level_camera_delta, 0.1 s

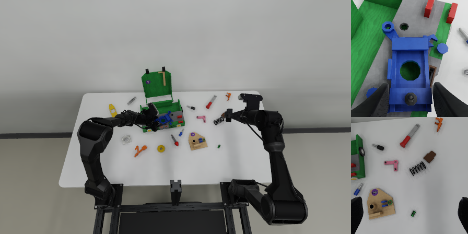R 277 683 406, -10 82 56, 99 12 0, 98. L -95 921 504, 55 76 34, 51 1 -86, 43. Camera 991, 1 87 50, 100 -1 0

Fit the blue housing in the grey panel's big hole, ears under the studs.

R500500500500500500502 L499500504500519501457
